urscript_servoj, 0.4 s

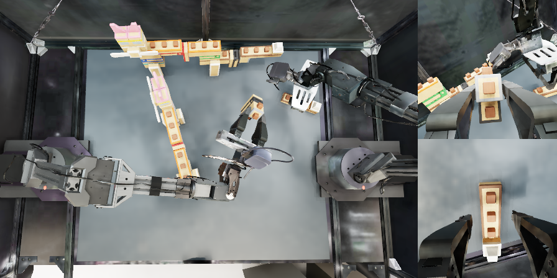R joints -53 -3 39 -2 53 -31, 233 -299 50, 0 0 -100, 94 -35 0, 49. L joints -7 46 -21 -81 -77 82, 145 -134 192, 93 -36 3, -33 -89 -31, 31. Camera 0 0 850, 11 -2 -99, 0 -100 2
servoj([-0.9177, -0.0482, 0.6849, -0.0357, 0.9187, -0.5349]) # right
rq_move(26) # right
servoj([-0.1286, 0.8056, -0.3596, -1.4185, -1.3359, 1.4308]) # left
rq_move(108) # left

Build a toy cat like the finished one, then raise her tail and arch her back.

rq_move(24) # right
servoj([-0.1044, 0.8288, -0.4213, -1.4226, -1.4317, 1.4130]) # left
rq_move(255) # left
